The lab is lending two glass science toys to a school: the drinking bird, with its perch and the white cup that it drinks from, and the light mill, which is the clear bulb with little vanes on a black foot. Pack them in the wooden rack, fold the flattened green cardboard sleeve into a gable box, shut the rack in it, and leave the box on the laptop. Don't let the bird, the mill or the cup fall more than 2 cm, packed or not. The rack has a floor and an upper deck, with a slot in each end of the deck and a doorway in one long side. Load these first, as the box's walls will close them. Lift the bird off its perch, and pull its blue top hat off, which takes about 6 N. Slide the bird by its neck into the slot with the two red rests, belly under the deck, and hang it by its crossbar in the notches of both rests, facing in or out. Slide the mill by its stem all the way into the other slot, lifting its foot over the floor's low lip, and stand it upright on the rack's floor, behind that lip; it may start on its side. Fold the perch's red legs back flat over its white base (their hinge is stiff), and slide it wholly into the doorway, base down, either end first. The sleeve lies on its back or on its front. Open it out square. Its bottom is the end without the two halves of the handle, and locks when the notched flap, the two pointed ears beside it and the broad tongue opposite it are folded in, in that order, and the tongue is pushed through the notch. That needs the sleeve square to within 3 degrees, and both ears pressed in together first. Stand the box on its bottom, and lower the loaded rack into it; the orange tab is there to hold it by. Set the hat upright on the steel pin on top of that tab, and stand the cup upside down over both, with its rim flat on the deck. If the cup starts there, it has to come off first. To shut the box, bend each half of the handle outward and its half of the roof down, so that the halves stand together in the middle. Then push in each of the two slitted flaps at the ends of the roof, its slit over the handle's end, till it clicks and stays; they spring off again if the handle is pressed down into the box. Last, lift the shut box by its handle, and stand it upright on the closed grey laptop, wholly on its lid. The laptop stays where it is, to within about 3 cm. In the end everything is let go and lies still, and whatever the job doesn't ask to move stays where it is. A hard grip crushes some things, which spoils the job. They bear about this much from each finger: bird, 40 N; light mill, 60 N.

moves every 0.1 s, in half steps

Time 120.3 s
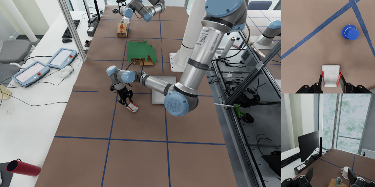C554 R442671637461526588591496541087 L476744399533591474563500578048

L499508502491500488490
L499508502490500487490
L500508503490500487490
L500508503490500487490
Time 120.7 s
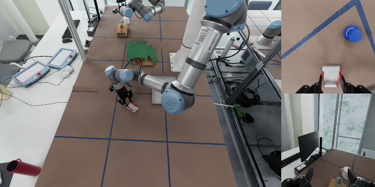C554 R442671637461526588591496541087 L476745399537588470563500578048

L500510503490502487490
L500510503490502487490
L500510503490502487490
L500508503491500488490
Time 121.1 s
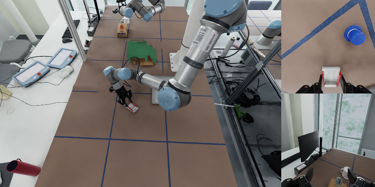C554 R442671637461526588591496541087 L476746399541585467563500578048

L502506501493500492490
L502504501496500495490
hold
hold
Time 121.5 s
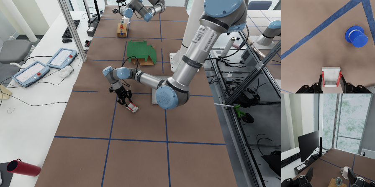C554 R442671637461526588591496541087 L476747399543583465563500578048

hold
L502502501497500498490
L500504500495500494490
L500504500495500494490
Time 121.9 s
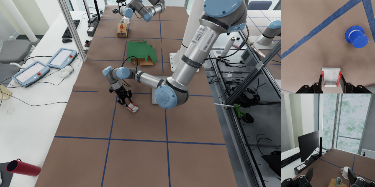C554 R442671637461526588591496541087 L476747400545582464563500578048

L500504500493500492490
L500504500492500491490
L500504500493500492490
L500506500492500491490
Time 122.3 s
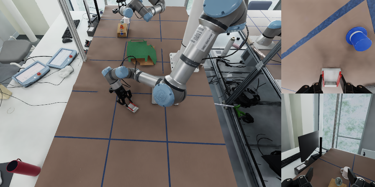C554 R442671637461526588591496541087 L476748400548579461563500578048

L498506499493500490490
L498506499494500491490
L498506499493500490490
L500506500493500490490
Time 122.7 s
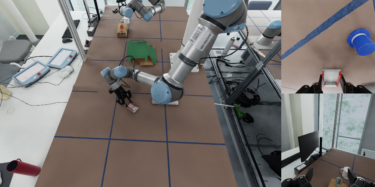C554 R442671637461526588591496541087 L476748400551576459563500578048

L500504500492500491490
L500504500492500491490
L500506500492500491490
L500506500493500492490
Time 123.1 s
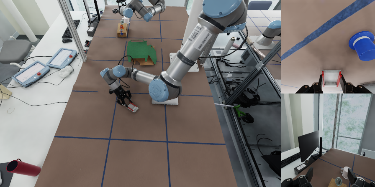C554 R442671637461526588591496541087 L476749400554572456563500578048

L500506500492500491490
L500500500500500500490
L500500500500500500490
L500498500
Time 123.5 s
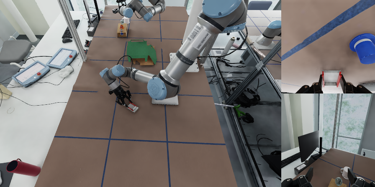C554 R442671637461526588591496541087 L476749400555570455563500578048

L500496500
L500496500
hold
hold
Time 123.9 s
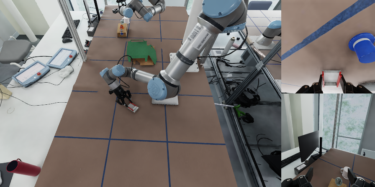C554 R442671637461526588591496541087 L476749400555570455563500578048

L501452498
L500408497
L500366497
L498338496
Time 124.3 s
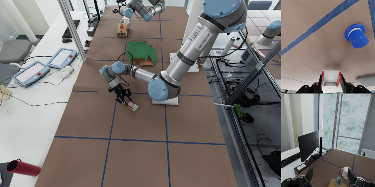C554 R442671637461526588591496541087 L476740400555570455563500578048

L500368497
L500406497
L500446497
L500472497
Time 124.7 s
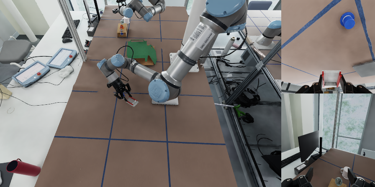C554 R442671637461526588591496541087 L476727400555570455563500578048

L500486497
L500494497
hold
hold
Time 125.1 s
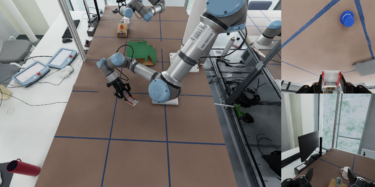C554 R442671637461526588591496541087 L476725400555571455563500578048

L500504500
L500506500
L499504502
L500504500
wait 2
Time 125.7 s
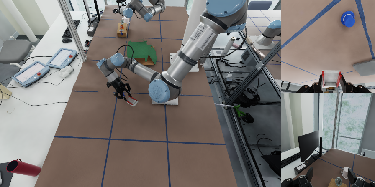C554 R442671637461526588591496541087 L476726399555571455563500578048

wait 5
L498500506
L495500524501494506490
L487502550500488510490
L480504583502480517490
L473504618504470521490
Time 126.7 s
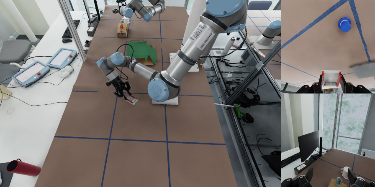C554 R442671637461526588591496541087 L475726405554573458559502580048

L469502653503462525490
L467498686507452528490
L465490715507444528490
L467482739508438526490
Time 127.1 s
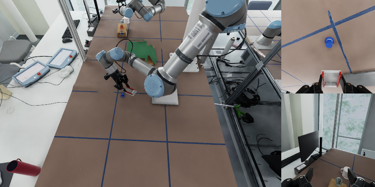C554 R442671637461526588591496541087 L471726425553579470543506590048

L470470758509434524490
L479472703507448518490
L483462711509446514490
L489452720510442510490
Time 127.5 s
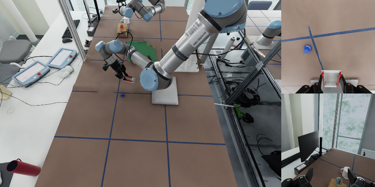C554 R442671637461526588591496541087 L469723453551585485519506598048

L493438744510436507490
L497446696508448503490
L504436704508448499490
L510426706508448496490
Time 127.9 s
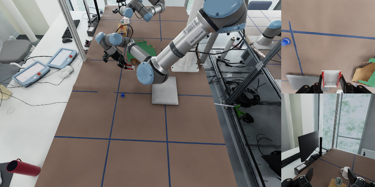C554 R442671637461526588591496541087 L468716478551586500496502600048

L515416718509444492490
L521406720508444489490
L524402709508446486490
L527404689508452483490
